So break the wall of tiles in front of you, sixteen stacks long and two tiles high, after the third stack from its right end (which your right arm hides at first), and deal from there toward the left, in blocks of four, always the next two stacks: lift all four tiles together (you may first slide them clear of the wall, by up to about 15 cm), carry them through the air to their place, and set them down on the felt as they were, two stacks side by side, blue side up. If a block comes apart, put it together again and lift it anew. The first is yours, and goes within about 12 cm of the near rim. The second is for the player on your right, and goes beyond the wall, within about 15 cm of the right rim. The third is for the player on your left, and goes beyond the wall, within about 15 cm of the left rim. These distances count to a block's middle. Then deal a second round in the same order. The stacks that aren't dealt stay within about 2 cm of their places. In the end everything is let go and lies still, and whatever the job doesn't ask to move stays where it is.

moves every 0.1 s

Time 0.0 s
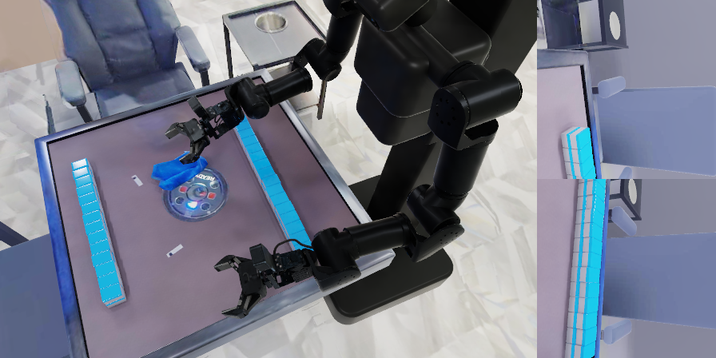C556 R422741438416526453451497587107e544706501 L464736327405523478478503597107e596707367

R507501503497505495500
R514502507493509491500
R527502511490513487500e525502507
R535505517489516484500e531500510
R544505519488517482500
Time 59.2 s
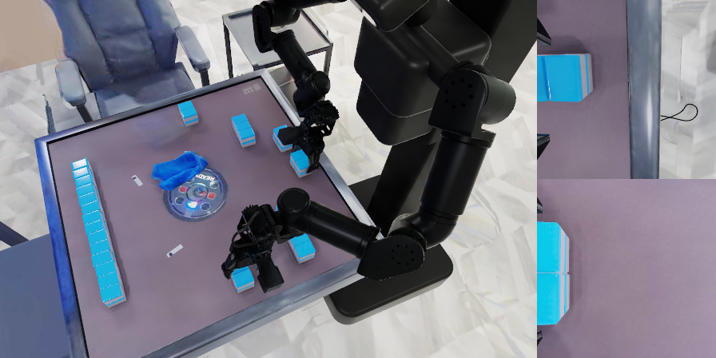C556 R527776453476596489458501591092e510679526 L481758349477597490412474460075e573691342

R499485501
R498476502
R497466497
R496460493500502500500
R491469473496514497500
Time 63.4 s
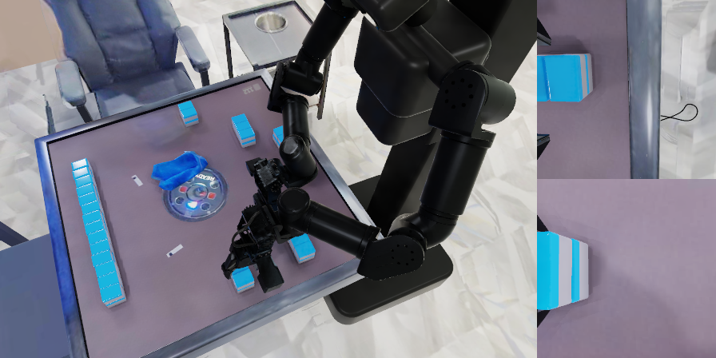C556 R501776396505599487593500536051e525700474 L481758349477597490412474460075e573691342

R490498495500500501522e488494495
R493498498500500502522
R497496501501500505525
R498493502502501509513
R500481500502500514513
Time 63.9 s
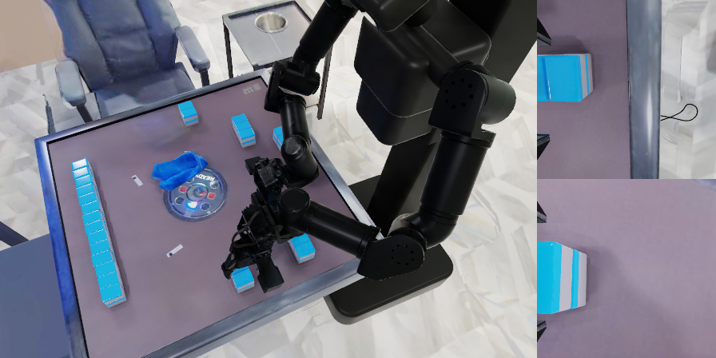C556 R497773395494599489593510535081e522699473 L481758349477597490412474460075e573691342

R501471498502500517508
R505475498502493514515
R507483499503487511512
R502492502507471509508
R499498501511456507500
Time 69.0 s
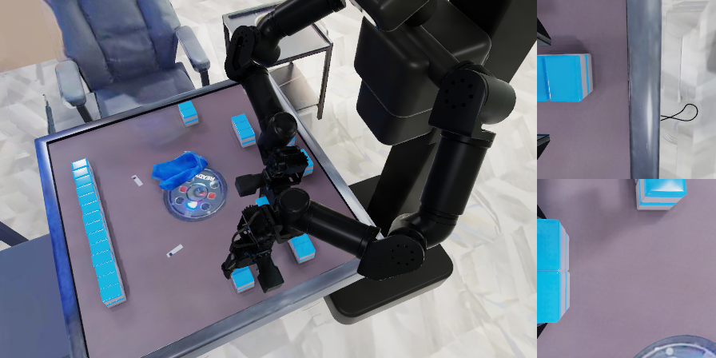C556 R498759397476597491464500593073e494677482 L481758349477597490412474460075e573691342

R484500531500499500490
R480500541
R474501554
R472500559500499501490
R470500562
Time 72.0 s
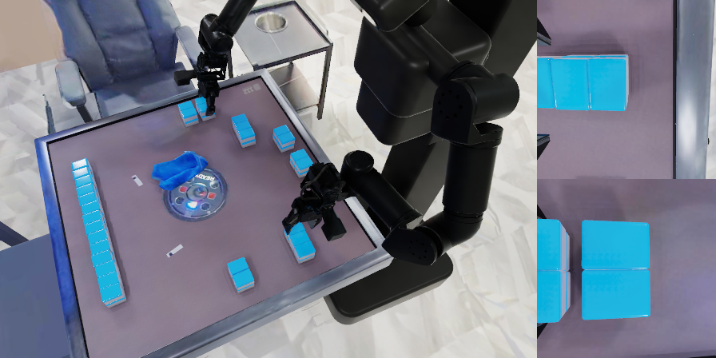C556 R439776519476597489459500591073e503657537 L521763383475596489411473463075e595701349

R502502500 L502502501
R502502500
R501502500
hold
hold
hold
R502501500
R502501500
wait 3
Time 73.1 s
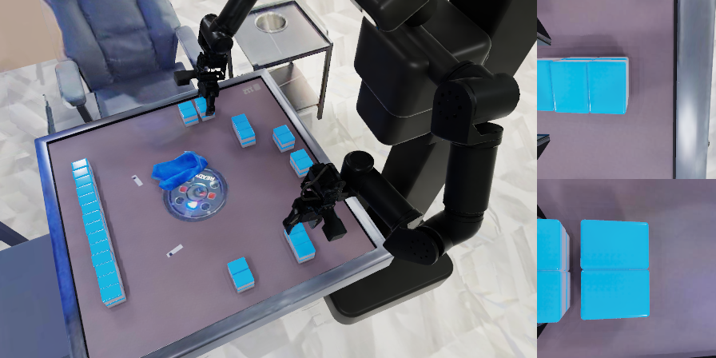C556 R439776519476597489458500591073e503657537 L521763384476596490411474463075e596701349

R501500500500500500520 L498510500502501495500
R501500500500500500520 L497519499504502490500
R501498500500500500516 L495521495504501488500
R500495501500500500505 L496523495505500487500
R500487501 L496518496504500491490
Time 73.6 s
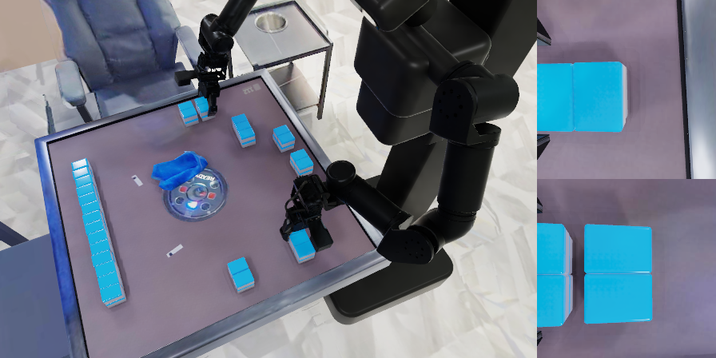C556 R440775519477597489458500591092e504656538 L522774384495600499407495464073e591701350

R498480501 L496512496502500494490
R497468500 L498506498500500497479
R496459500 L497501499499500500484
R495454500 L498499500500500500485e493496493
R495452499 L499499499500500500492e492495491
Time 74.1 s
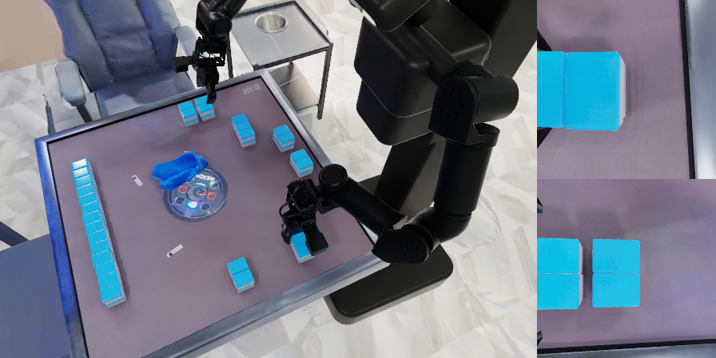C556 R441759519478597490458500591092e507648544 L521777384500600500407500464051e588701351

R495458499 L499498498499501501495
R494465499 L499498499499501501495
R496480499 L499498500500500500495
R497491499 L496498499500500500505
R499497500 L489497496
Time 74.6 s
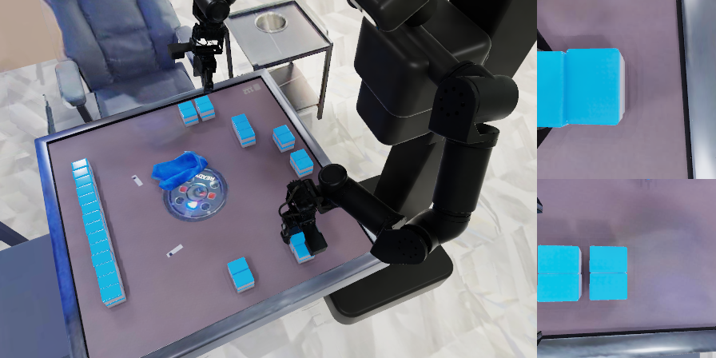C556 R440748519477597489458500591092e510643548 L520776383499600499407499465051e586700350

R499498501 L484498495e484494494
R499498501 L479498492e481493495
L475497490
L476498490
L476498491
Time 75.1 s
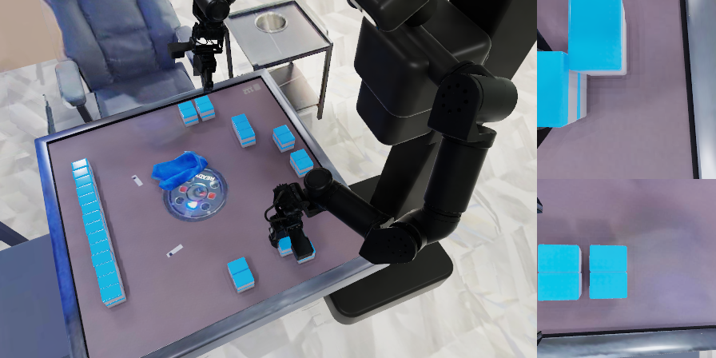C556 R440748519476597489458500591092e510643548 L511776380500600499406500465051e580698349

L479498491
L481497493
L488497495500499501522
L493498497500499501522
L497495499499500504524e499496493
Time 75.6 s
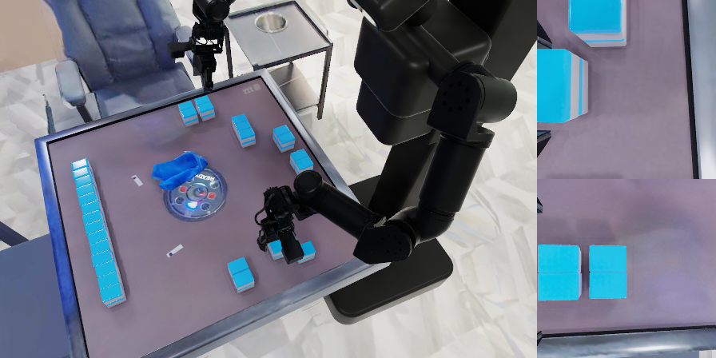C556 R440748519476597489458500591092e510643548 L505776378498600499407498464072e576697349

L498492499497500508512e504497492
L499481499495501511513
L501472500494500513508
L505477503495507511516
L508486504495513507512
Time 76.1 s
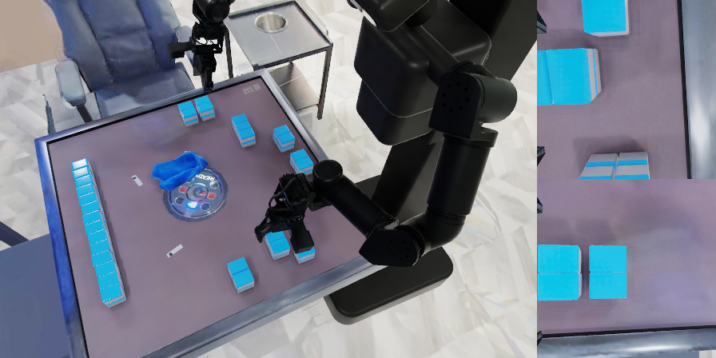C556 R440748519476597489458500591092e510643548 L504765378478597492407476471094e580695343

L507495500491529501508
L503499501489544497500
L499498494487549496500e494471468
L499498493486550496500e491471473
L499499493486550496500
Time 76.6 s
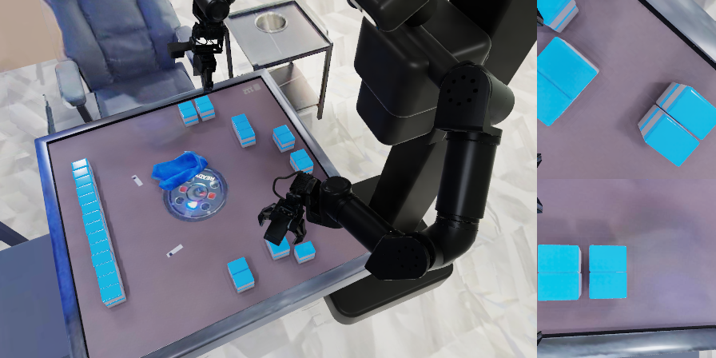C556 R440748519476597489458500591092e510643548 L506764379476597492413482546099e580685331

L498499494486550495500
L496497493488543496500
L495497494490537497500
L497498497495520499500e490491498
L497498498499504500500e500499499
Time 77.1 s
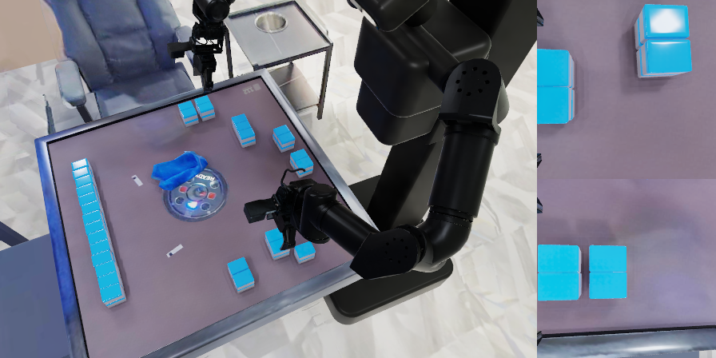C556 R440748519476597489458500591092e510643548 L505764378475596490465501594099e570674326

hold
L502501500
hold
hold
hold
hold
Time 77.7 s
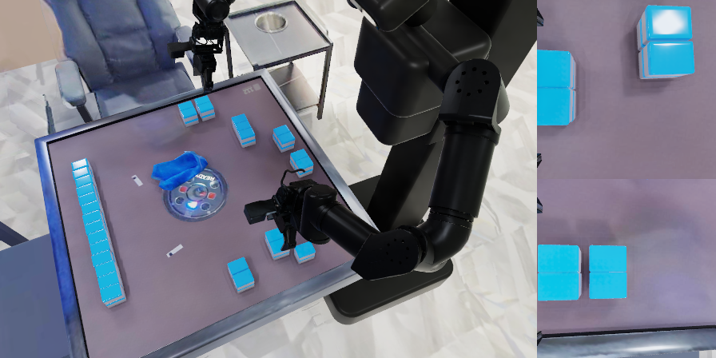C556 R440748519476597489458500591092e510643548 L505764378476597490465501594099e570675326

hold
hold
L501512499
L503523498
L505531499500501499500
L504533501
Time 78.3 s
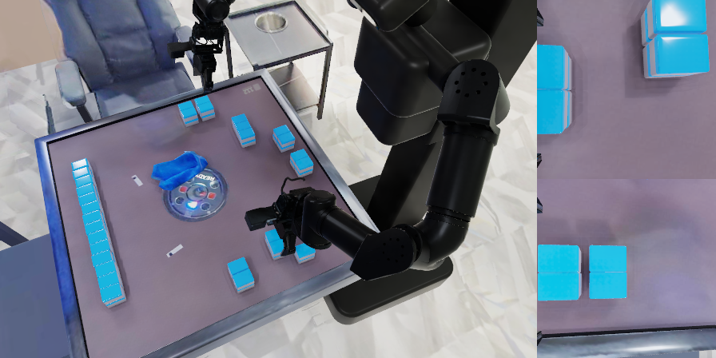C556 R440748519476597489458500591092e510643548 L505771377475596491465500594099e570677328

L503526501
L503519501
L502510500500500500487
L502504500500500500487
L501500501500500500487
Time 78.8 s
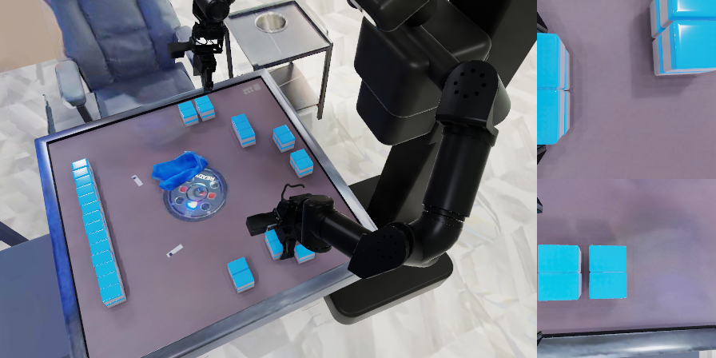C556 R440748519476597489458500591092e510643548 L506779377475597491465500594088e569680331

L501498500500500500494
L501497500500500500493
L500496500499500500495
L499496500500500500492
L499496500500500500494
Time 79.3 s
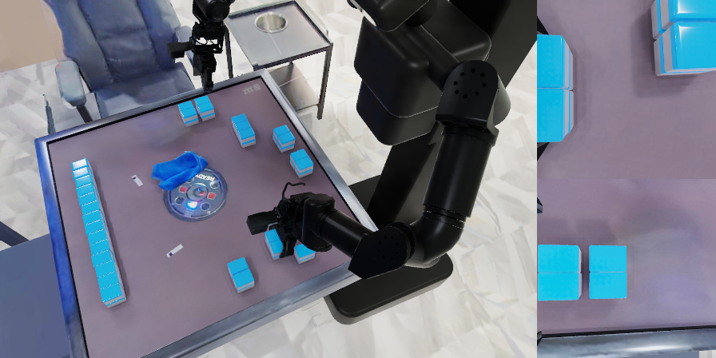C556 R440748519476597489458500591092e510643548 L506778378476597491466500594077e570679330

L499496499500500500492
L499497500500500500495
L498498499500500500484
L498497500500500501484
L498496500500500501485
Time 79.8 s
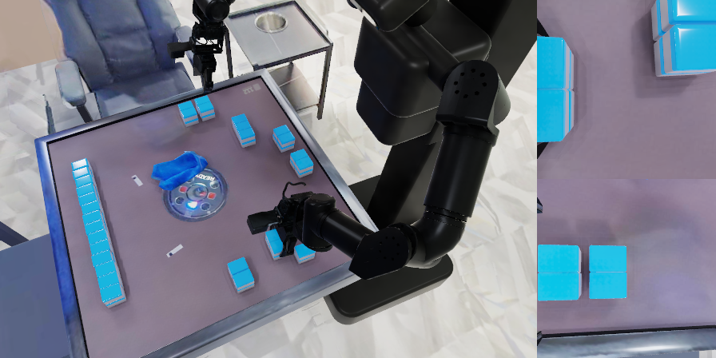C556 R440748519476597489458500591092e510643548 L507777378476597491466500594073e570679330

L498496500
L497491499
L497485499
L496473500
L497466500
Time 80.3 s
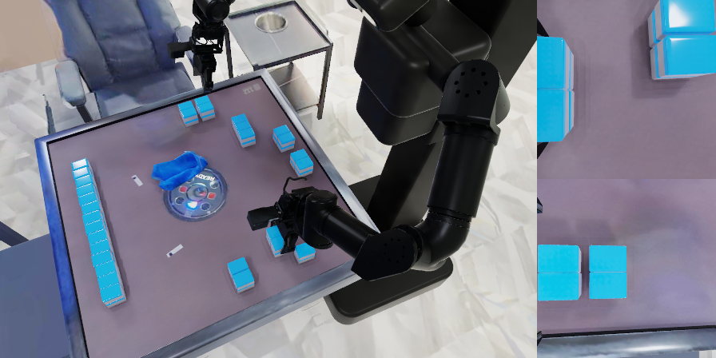C556 R440748519476597489458500591092e510643548 L507770378476597491466500594073e571676327

L495468500e507494492
L496473500e506496494
L498486501
L499495501
L498498499
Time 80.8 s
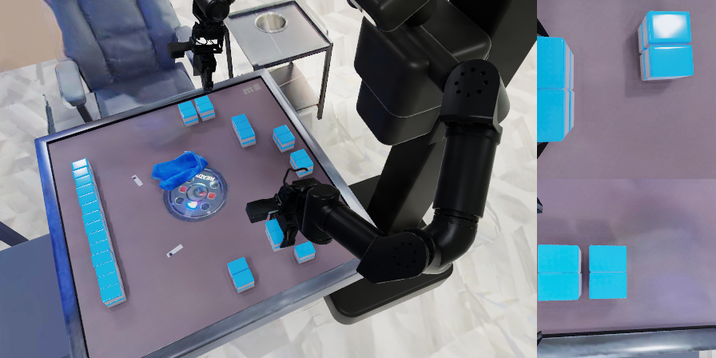C556 R440748519476597489458500591092e510643548 L507762378476597491466500594073e573674325

L498498500
L498498500
L498498500
L498499500
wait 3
L495500491
L490500483500498500490
L482501469499496500490
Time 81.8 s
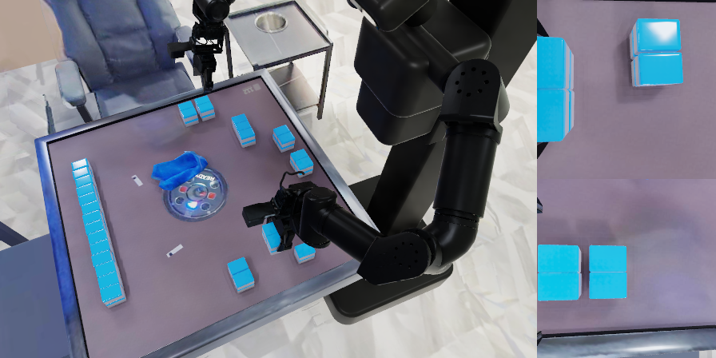C556 R440748519476597489458500591092e510642548 L504762373476597491465500594073e572673325

L478503462500496500490
L480514465499495501490
L484524472499495500490
L495531488
L501533496
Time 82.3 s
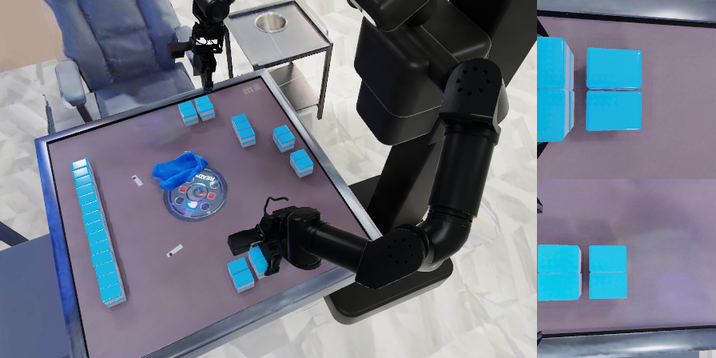C556 R440748519476597489458500591092e510642548 L495771360476596489459500591073e569673326

L504527501
L504519501e502512508
L502511500e503509505
L503507502
L502503501
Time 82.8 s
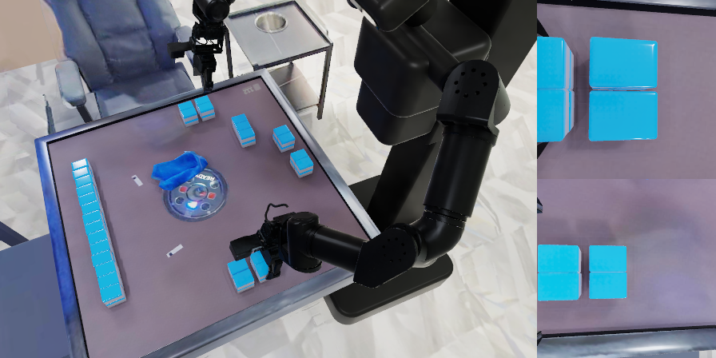C556 R440748519476597489458500591092e510642548 L496777360477597489459500591073e568677329

hold
hold
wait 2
L501500500500499500520
L501500500500499500520
L501498500500500500516
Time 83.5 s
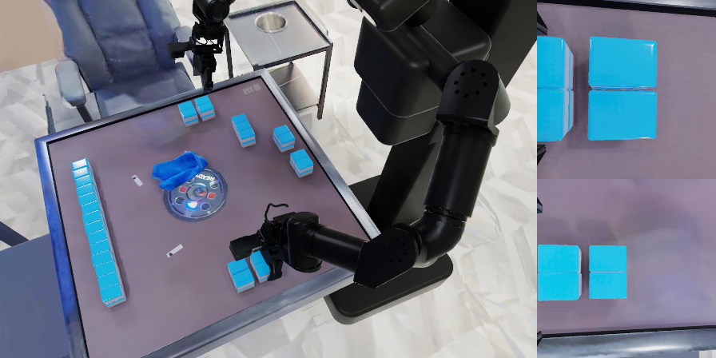C556 R440748519476597489458500591092e510642548 L496777361476597489458500591088e569677329

L501497500
L501487500
L500478500
L497462499
L498450499
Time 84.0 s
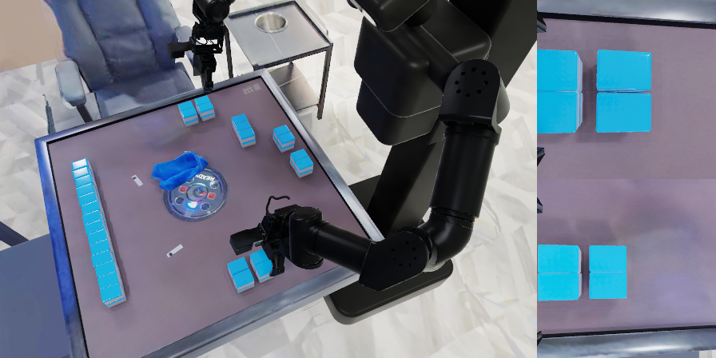C556 R440748519476597489458500591092e510642548 L497766361478597489458501591092e571673325

L496443499
L496442500
L496442500e508485489
L496443499e507486490
L497453500
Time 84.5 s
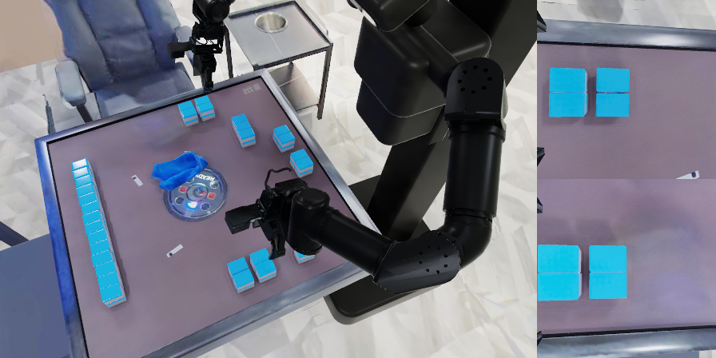C556 R440748519476597489458500591092e510642548 L497738361477597489458500591092e574665319

L498462500
L498479499
L498492499
hold
hold
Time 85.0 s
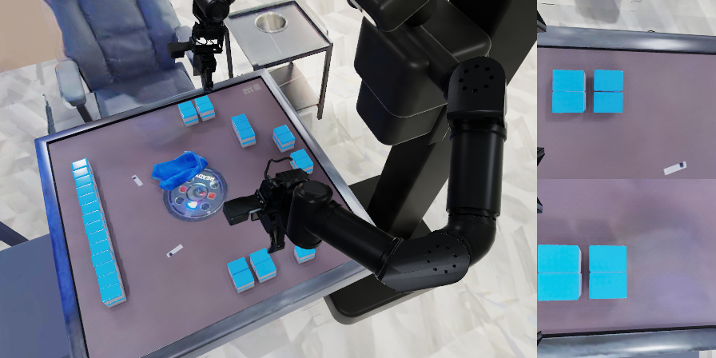C556 R440748519476597489458500591092e510642548 L496731361476597489459500591092e575662317

hold
hold
hold
hold
hold
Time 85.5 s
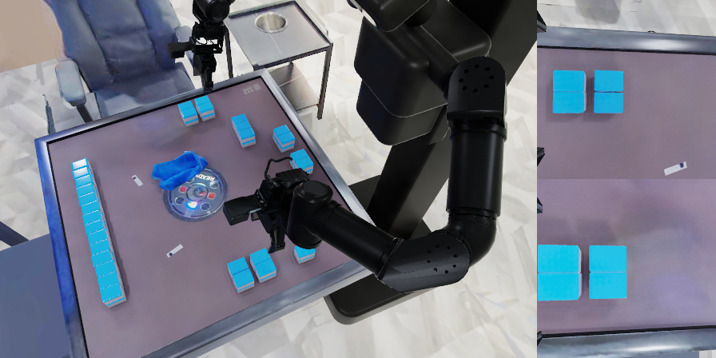C556 R440748519476597489458500591092e510642548 L496731361476597489459500591092e575662317

hold
hold
hold
hold
hold
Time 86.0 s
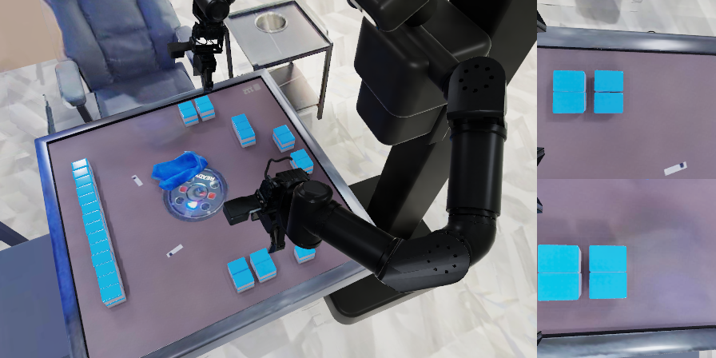C556 R440748519476597489458500591092e510642548 L496731361476597489459500591092e575662317

done
